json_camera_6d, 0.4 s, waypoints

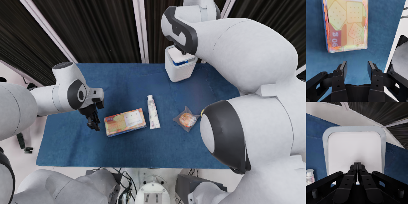R 154 -249 800, 2 37 93, 95 -31 10, 1. L -270 108 788, 13 72 68, 23 65 -72, 40. Camera 863, -2 -36 -93
{"right": {"position": [0.154, -0.249, 0.800], "rotation": [-0.321, -0.879, 0.354, 0.947, -0.306, 0.100], "gripper": 0.001}, "left": {"position": [-0.270, 0.108, 0.788], "rotation": [0.965, -0.248, 0.081, 0.228, 0.651, -0.724], "gripper": 0.040}}

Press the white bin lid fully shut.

{"right": {"position": [0.156, -0.221, 0.820], "rotation": [-0.337, -0.874, 0.349, 0.941, -0.321, 0.106], "gripper": 0.000}, "left": {"position": [-0.269, 0.108, 0.788], "rotation": [0.966, -0.247, 0.081, 0.227, 0.651, -0.724], "gripper": 0.040}}
